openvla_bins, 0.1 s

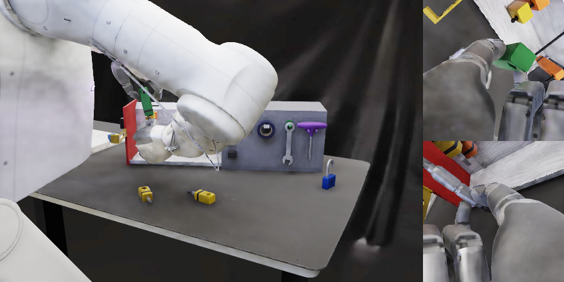R -146 2 1038, -13 -21 97, 97 -22 9, 10, tips -39 -91 192, -37 -105 191, -23 -77 97, -3 -80 91, 15 -86 82. L -174 -114 1042, -1 66 75, 100 -5 6, 23, tips -41 83 196, -41 114 196, -20 77 100, 0 78 93, 19 82 85. Camera 397, 0 -96 -29

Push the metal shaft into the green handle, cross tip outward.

128 127 128 128 128 128 0 128 128 128 128 128 128 128 128 128 128 128 128 128 128 128 128 128 128 128 128 128 0 128 128 128 128 128 128 128 128 128 128 128 128 128 128 128
